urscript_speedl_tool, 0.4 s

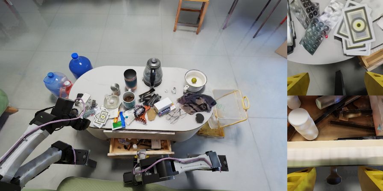R -20 1107 145, 0 74 67, 100 -2 2, 50. L -342 787 298, 19 91 37, 89 0 -46, 66. Camera 901, -1 87 50, 100 1 0

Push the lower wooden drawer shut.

speedl(in_tool([0.044, 0.000, 0.055, 0.01, 0.34, 0.01]), a=5) # right
rq_move(120) # right
speedl(in_tool([0.000, 0.000, 0.000, 0.00, 0.00, 0.00]), a=5) # left
rq_move(77) # left
